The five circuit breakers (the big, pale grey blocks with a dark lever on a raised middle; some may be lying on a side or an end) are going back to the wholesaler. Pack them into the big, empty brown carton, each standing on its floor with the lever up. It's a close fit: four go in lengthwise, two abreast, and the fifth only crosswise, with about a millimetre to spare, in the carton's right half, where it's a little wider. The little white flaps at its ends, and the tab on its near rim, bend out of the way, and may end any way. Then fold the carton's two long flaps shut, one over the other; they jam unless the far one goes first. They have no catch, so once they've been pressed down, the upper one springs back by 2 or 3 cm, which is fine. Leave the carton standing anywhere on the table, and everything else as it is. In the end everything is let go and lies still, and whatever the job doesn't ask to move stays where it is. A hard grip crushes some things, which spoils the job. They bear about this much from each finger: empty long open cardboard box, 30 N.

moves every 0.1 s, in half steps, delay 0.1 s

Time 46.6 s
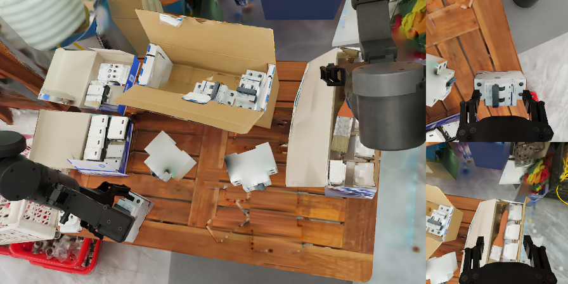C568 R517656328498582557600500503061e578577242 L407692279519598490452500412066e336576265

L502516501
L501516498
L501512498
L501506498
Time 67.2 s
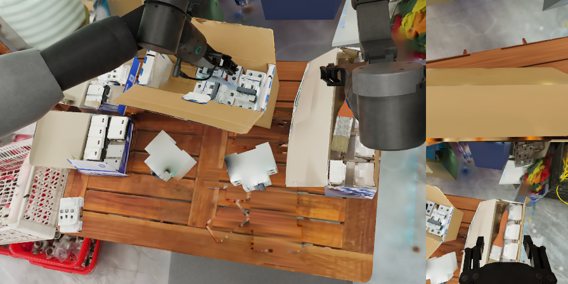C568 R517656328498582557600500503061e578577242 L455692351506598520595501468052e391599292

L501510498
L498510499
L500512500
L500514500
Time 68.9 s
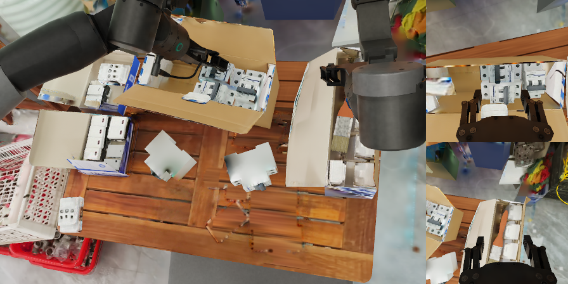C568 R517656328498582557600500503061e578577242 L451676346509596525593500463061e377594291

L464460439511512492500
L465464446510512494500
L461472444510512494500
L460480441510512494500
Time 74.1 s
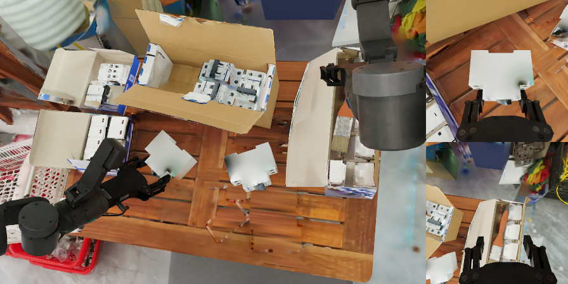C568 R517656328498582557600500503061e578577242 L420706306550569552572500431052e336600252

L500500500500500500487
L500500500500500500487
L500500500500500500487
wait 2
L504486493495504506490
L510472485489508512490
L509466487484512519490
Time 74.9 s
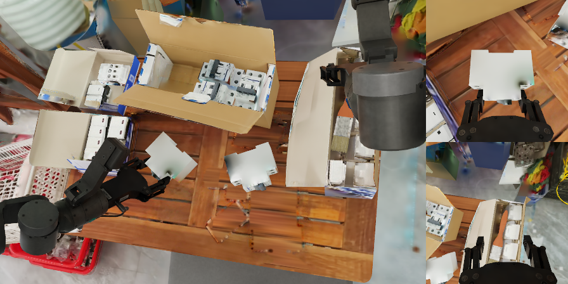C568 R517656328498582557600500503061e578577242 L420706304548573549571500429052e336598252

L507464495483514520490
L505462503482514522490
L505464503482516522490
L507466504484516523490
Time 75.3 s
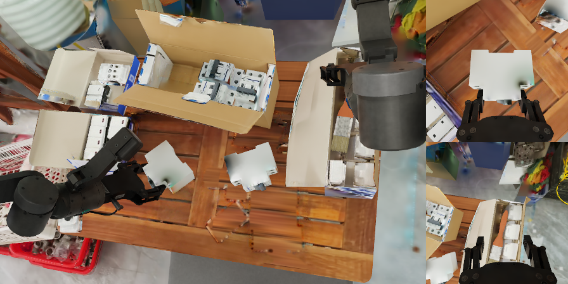C568 R517656328498582557600500503061e578577242 L419702299538587531563500423052e335594255

L508470502485516524490
L508472502485516524490
L508472502485516526490
L507474504486518527490
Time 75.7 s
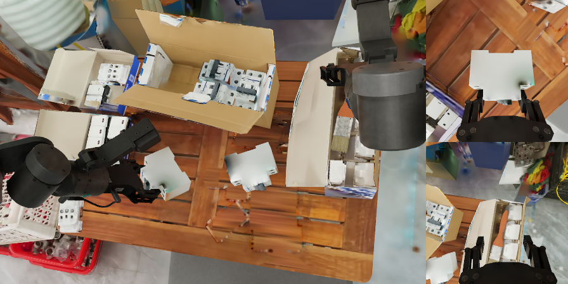C568 R517656328498582557600500503061e578577242 L419698296522596514554500416052e339593262

L506478505488516528490
L504482505488516528490
L506484501488516528490
L504484502490516529490
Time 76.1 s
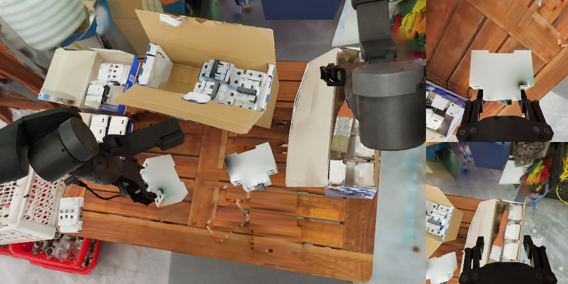C568 R517656328498582557600500503061e578577242 L418695294502600501544500410052e348594273

L502486501490518529490
L495488506492518532490
L493492510495518536490e615430579
L495496506495518536490e625438567
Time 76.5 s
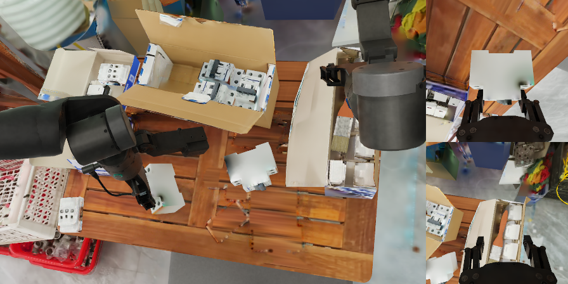C568 R517656328498582557600500503061e578577242 L419693291484598492535498406052e362587287

L494496508496518534490
L495498506496518534490
L495500502496518534490
L495500504498516530490
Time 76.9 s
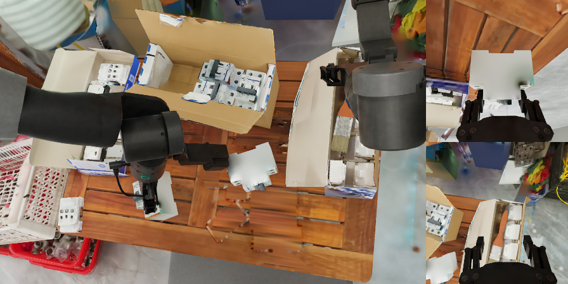C568 R517656328498582557600500503061e578577242 L418693289456589490522499402052e391577298

L495498504497514528490
L496504507499508515490
L496508512502504505490
L495512506
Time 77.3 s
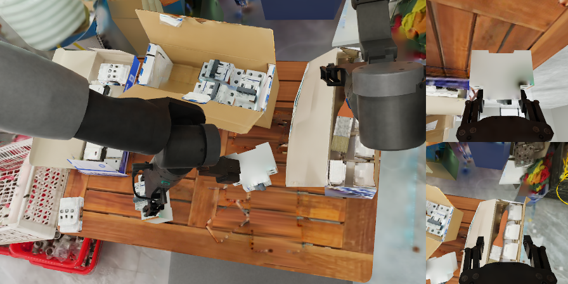C568 R517656328498582557600500503061e578577242 L418694289443582491514500401052e412573297

L500506500
L500502500
hold
hold
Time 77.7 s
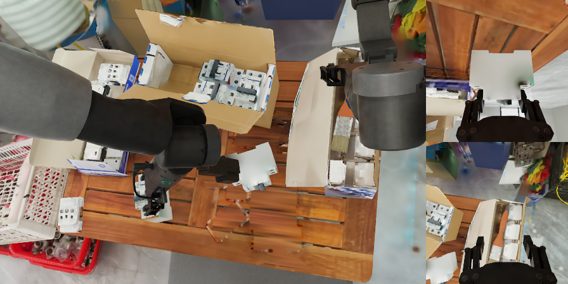C568 R517656328498582557600500503061e578577242 L417695289443582491514500401052e412574297

L499500502502500501516
L499500502502500501516
L501500503500500500512
hold
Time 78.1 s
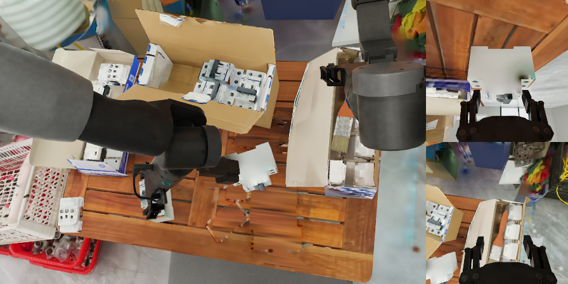C568 R517656328498582557600500503061e578577242 L417695289442581492514500401065e412574297

hold
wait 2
L503500499502500492500
L504500500503500481500
L502498501503502472500e406494512
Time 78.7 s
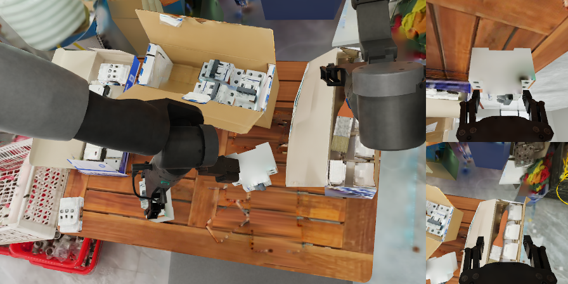C568 R517656328498582557600500503061e578577242 L418695289446584492514500401066e409573297

L503498499503500468500e388498508
L505500491502498465500
L507498490502498465500
L505498496504498466500
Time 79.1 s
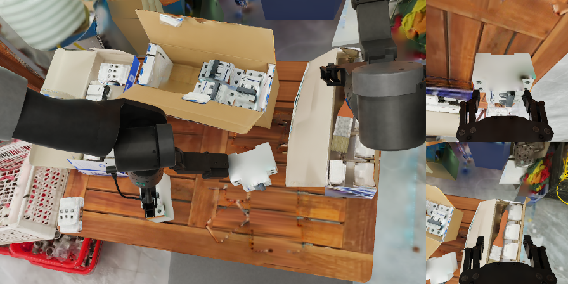C568 R517656328498582557600500503061e578577242 L419695290467594496514501401066e390572298

L504498497504500466500
L501500494503500468500e396510471
L498502495503500468500e390522461
L504504488502498465500
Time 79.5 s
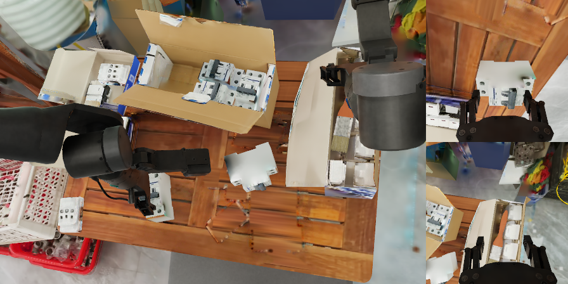C568 R517656328498582557600500503061e578577242 L420695291491600500513502401066e372570294

L505504489502498465500
L500504491501498467500e416516448
L498502495503498468500e415526438
L500502491500498482500
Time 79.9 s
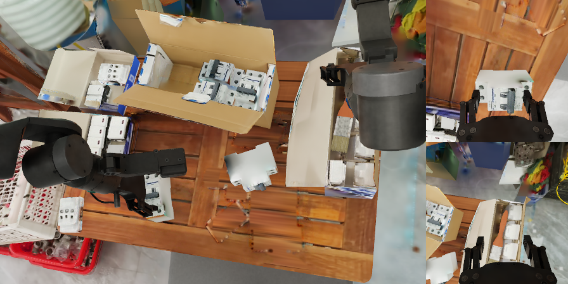C568 R517656328498582557600500503061e578577242 L421696291516599504513502401066e355572286

L500502491
L505500496
L503500495
L502500496
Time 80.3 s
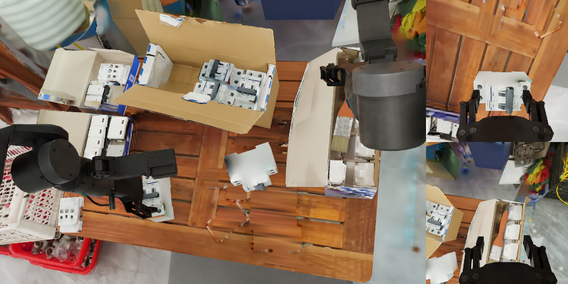C568 R517656328498582557600500503061e578577242 L421696290520598504514501401066e350574282

L502500496
L502500496
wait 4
L500500500498500499472
L500500500498500499472
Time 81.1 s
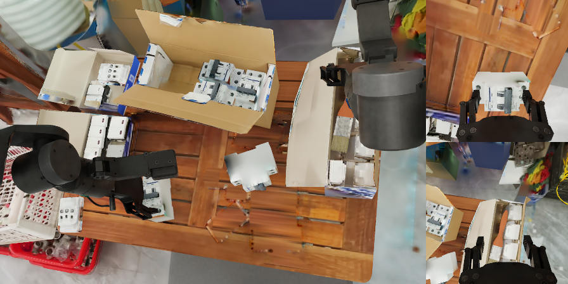C568 R517656328498582557600500503061e578577242 L421696290521598503514500401061e350574282

L500500504501498498482
L498500504501498498488
L499500502500500500487
L500500500500500500487
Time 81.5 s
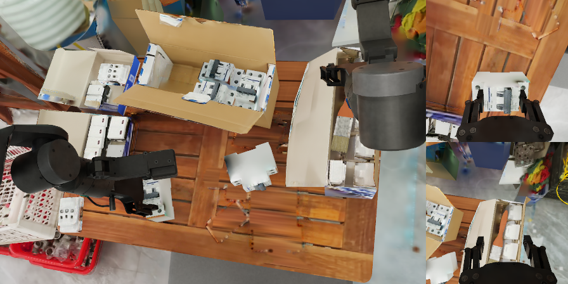C568 R517656328498582557600500503061e578577242 L421696290521598503514500401052e350574282

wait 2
L500466504500496500490
L501432507501494498490
L508410529504482493490e446486448
L508408542505468491490e443498439
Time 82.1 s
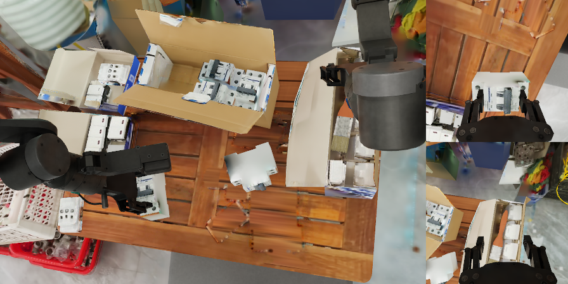C568 R517656328498582557600500503061e578577242 L421688291521598504518500402052e346571278

L510412546505462489490
L511412544505464489490
L508410549506466488490
L507412553508466488490
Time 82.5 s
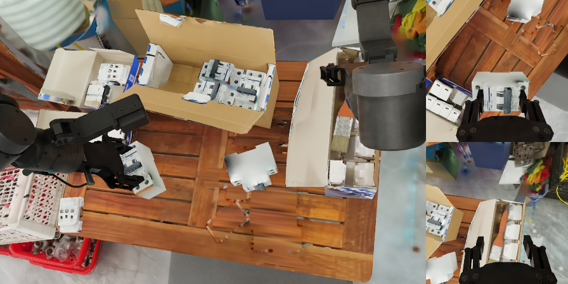C568 R517656328498582557600500503061e578577242 L422670299526596512544500410052e338569269

L507414553507464490490
L508416554506464492490
L508438563506468492490
L508458572505470494490
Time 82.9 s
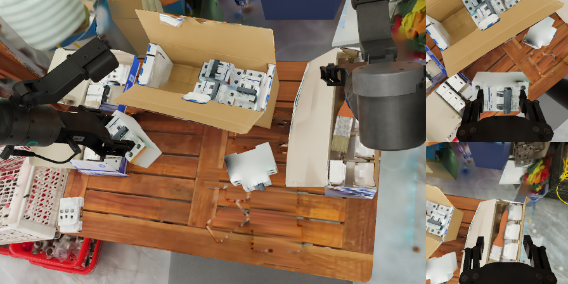C568 R517656328498582557600500503061e578577242 L423655309527594522566498425052e335567265

L504476554504478497490
L507486557504480497490e512510520
L508494567503474495490e519514528
L507496564503476495490
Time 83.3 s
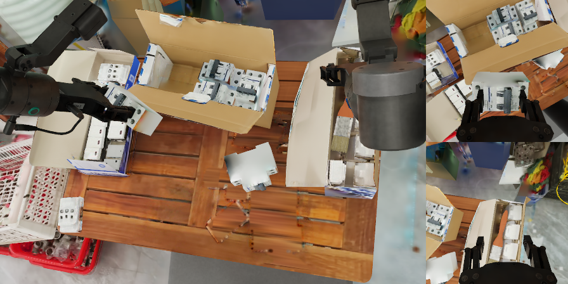C568 R517656328498582557600500503061e578577242 L424651322525593528579498438052e338566269

L506506559501476498490
L507512557500474500490
L507512551500478500490
L505506530500488500490
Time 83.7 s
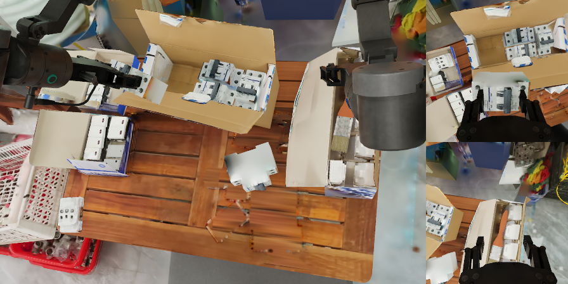C568 R517656328498582557600500503061e578577242 L424652332521592532588497452052e342568274

L502512517499490502490
L503520513498488504490
L503524511498490504490e517524515
L502520505498492504490e512524511
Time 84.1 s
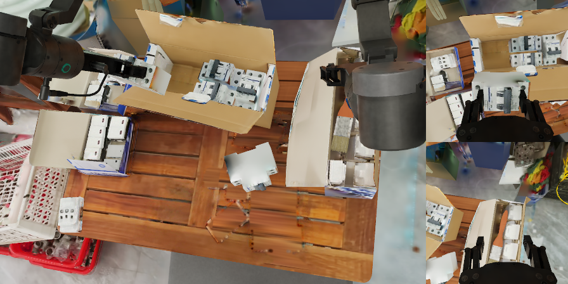C568 R517656328498582557600500503061e578577242 L425655337516593534592498461052e346569279

L504516505498494504490
L505512507499494502490
L503512508499494502490
L501512507499494502490
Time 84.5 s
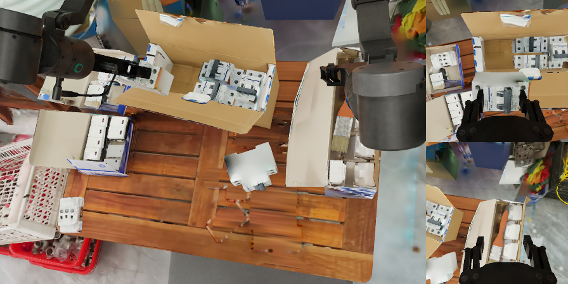C568 R517656328498582557600500503061e578577242 L425659339512593533594500466052e349572281

L502512505499494502490
L502508501
Le499512497
Le497512496
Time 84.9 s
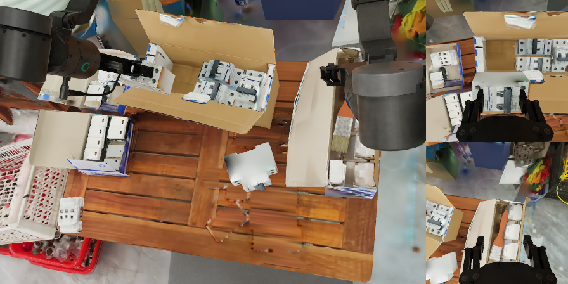C568 R517656328498582557600500503061e578577242 L425661339510594533595501469052e350573282

hold
L498498504
L498496504
hold
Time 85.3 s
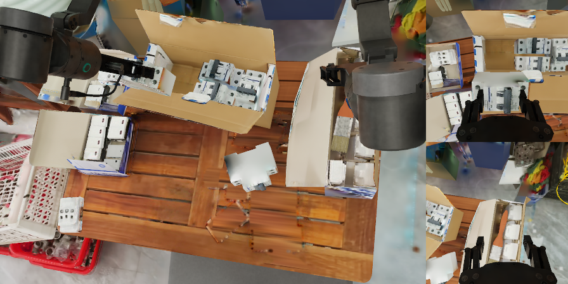C568 R517656328498582557600500503061e578577242 L425661339510594533595500469052e350574282

hold
hold
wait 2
L508516524497502501490
L516532548495502502490
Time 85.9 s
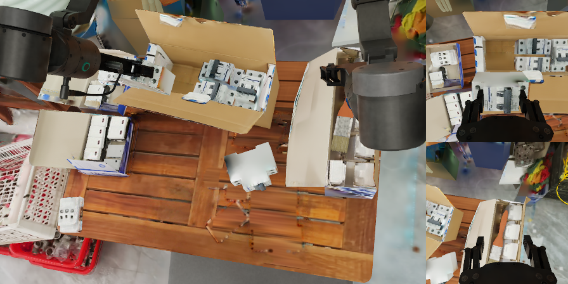C568 R517656328498582557600500503061e578577242 L425661340510594533595500468052e351575282

L514528539
L509540522492500503490
L507558517485500503490e541538521
L505564512484500505490e541546517
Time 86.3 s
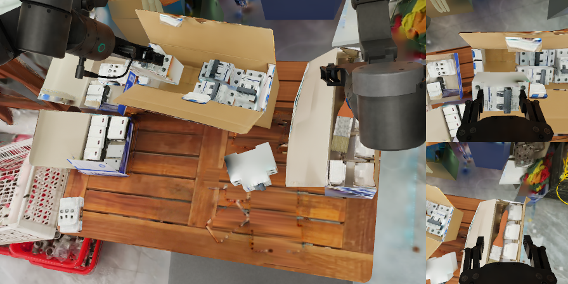C568 R517656328498582557600500503061e578577242 L427667348509596528595500468052e358577287

L506560505487500503490
L506560501493500501490
L503564499495500502490
L501564494
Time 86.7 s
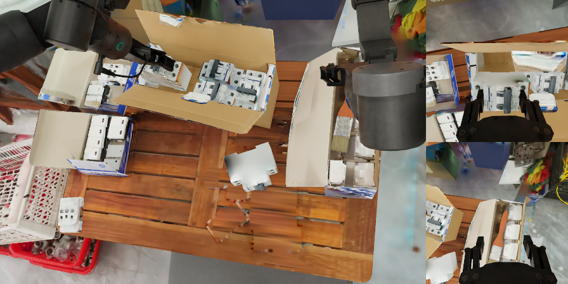C568 R517656328498582557600500503061e578577242 L428679350507597522595500468052e364584289

L501556494
L501546494
L501534494e507526495
L501526494e504522493
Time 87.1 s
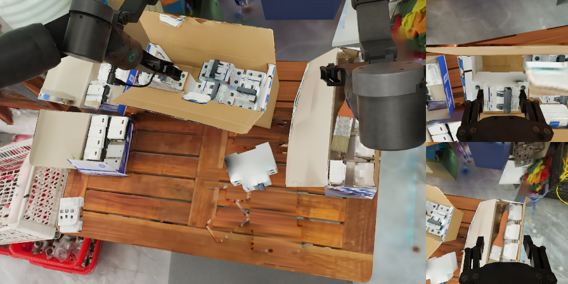C568 R517656328498582557600500503061e578577242 L428688350507598521595500468052e368589290

L503522490
L502520492
L502518492
L501514494
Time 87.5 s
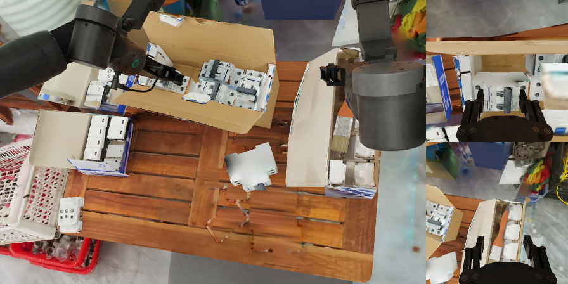C568 R517656328498582557600500503061e578577242 L428692349507598521595500468052e368592289

L503514495
L503516495
L503518495
L503514495
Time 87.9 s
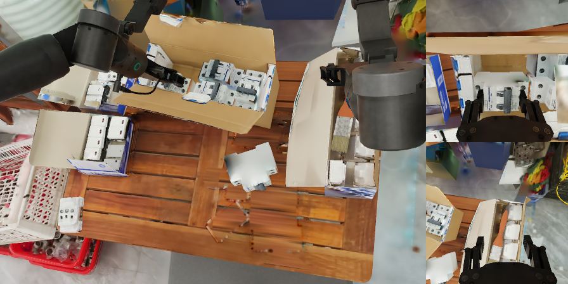C568 R517656328498582557600500503061e578577242 L428694349507598521595500468052e368593289

L502508496
L502504496
L502504496
L502504496
L502504496
L502504496
L502502496
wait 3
L501500498500500500514
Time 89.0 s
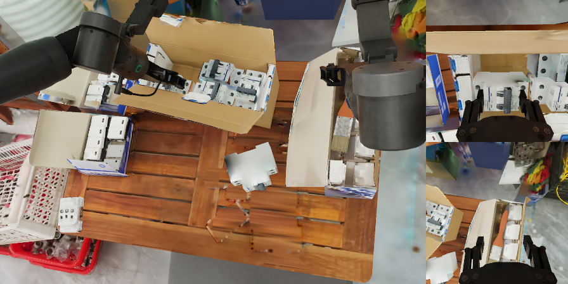C568 R517656328498582557600500503061e578577242 L428695348507598520595500468052e369593289

L501498498500500500510
L501472498500500500507
L498444499
L501412503500506500500
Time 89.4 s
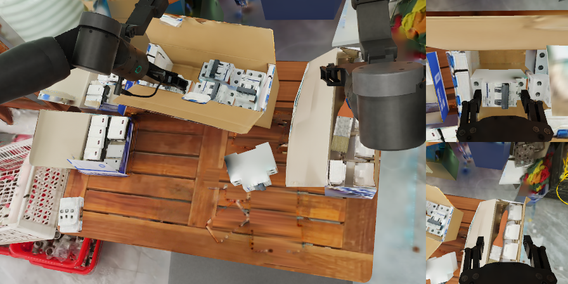C568 R517656328498582557600500503061e578577242 L428693347506598520595500468061e368592289

L504396502499512502500
L508410502499524502500
L510430498497534501500e491468504
L508442493496538503500
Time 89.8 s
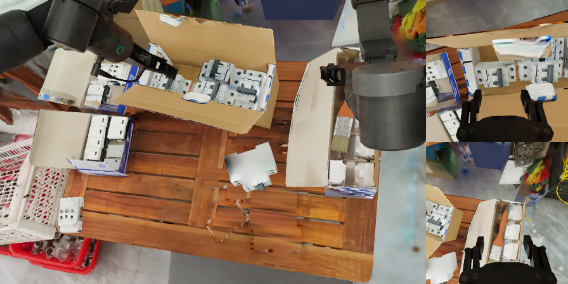C568 R517656328498582557600500503061e578577242 L429676346508598517589501455061e364584289

L510440494496536503500
L511442492495536504500
L511444492495536504500e510448512
L520456483496536503500e513444514
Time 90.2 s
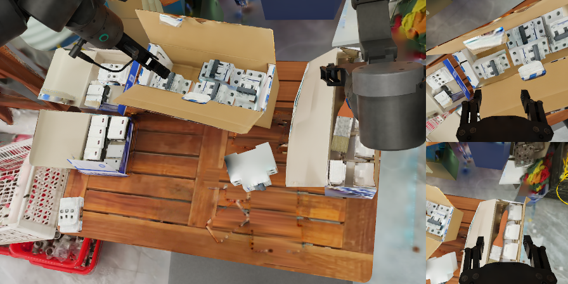C568 R517656328498582557600500503061e578577242 L431666343509599510574500433061e364578290

L518464478499538506500
L525482465496538507500
L531490462496538507500e531452514
L530496459498538508500e536448514
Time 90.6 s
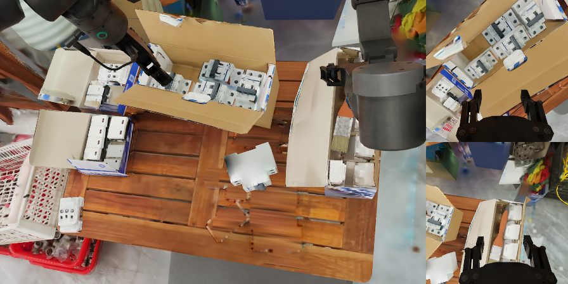C568 R517656328498582557600500503061e578577242 L437660337508600505553500415061e368569293

L528494463500538509500
L530496459498538508500
L533496458499536506500
L532496460499536506500e553444507
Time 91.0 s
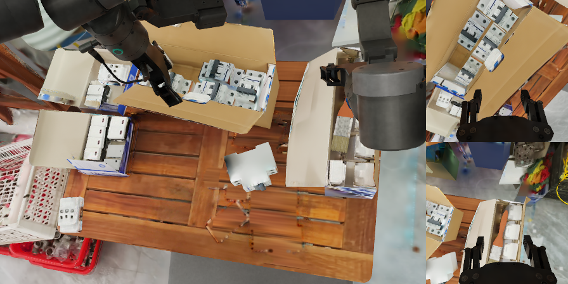C568 R517656328498582557600500503061e578577242 L443660328504600502527501404061e376561295

L532496460498538508500e561438504
L527494465502538510500
L528498463503538508500
L532498460503538508500
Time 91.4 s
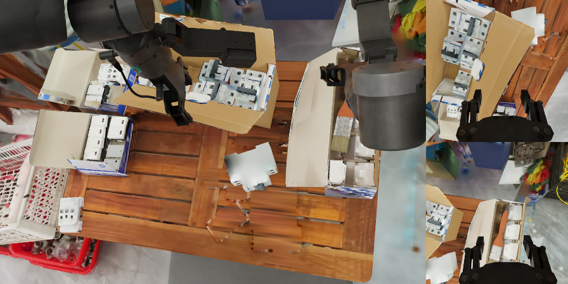C568 R517656328498582557600500503061e578577242 L450660320500600500500500400061e386552296

L533496458503538508500e554468496
L533496458502538505500e552472495
L531498462503538508500
L532498460503536508500
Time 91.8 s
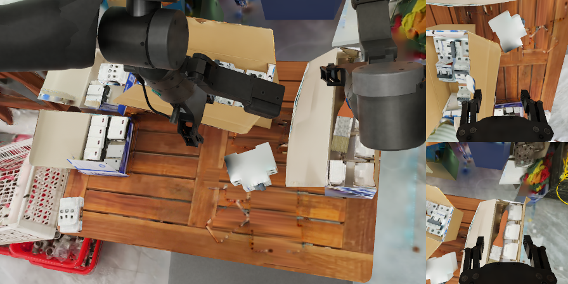C568 R517656328498582557600500503061e578577242 L457660311495600502473501404061e396547296

L534498459504538506500
L530504464504538506500e535504498
L526510466504538506500e531514500
L524524467502536505500
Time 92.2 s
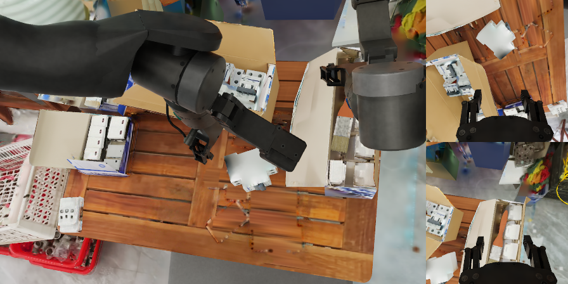C568 R517656328498582557600500503061e578577242 L463661304491599507447501415061e406546295

L520536474503536504500
L512546481504536505500e523538507
L507550486506538505500e518550509
L511554479503536504500
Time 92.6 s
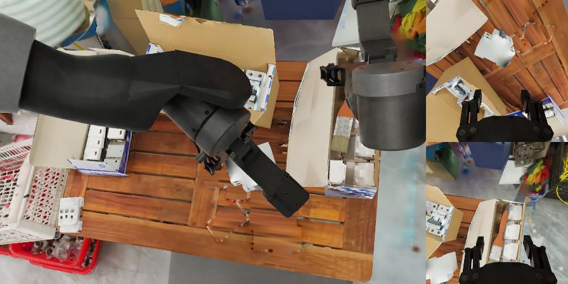C568 R517656328498582557600500503061e578577242 L466667300491599513428502431061e411550295

L511554479503536504500
L508548488504532505500
L506540492504526505500e506548505
L505534491503520504500e496548507
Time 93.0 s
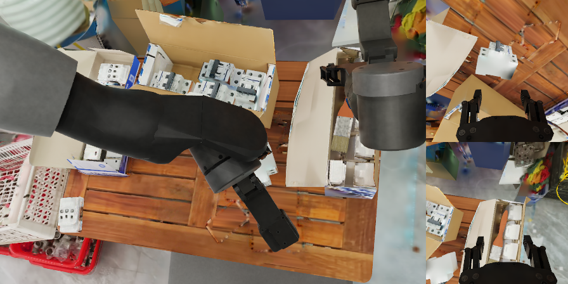C568 R517656328498582557600500503061e578577242 L469678297492598519411501455061e417557295

L505520491500510500500
L505514496500508500500
L504514500502510501500
L504516497502512501500e488536505
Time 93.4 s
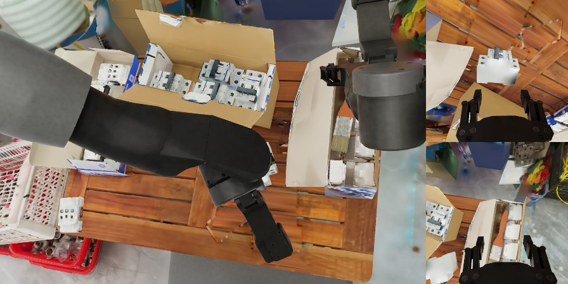C568 R517656328498582557600500503061e578577242 L470683295493598520407501464061e417564296

L502516496502510501500e483540507
L504516493500506500500
L505514496500508500500
L504512500502508501500
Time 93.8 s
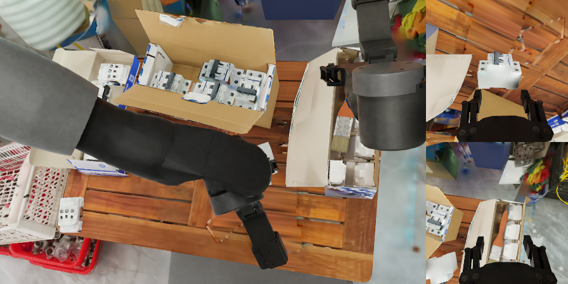C568 R517656328498582557600500503061e578577242 L470686294494597522404500471061e416569296

L502506501e487526503
Le482524504
hold
hold
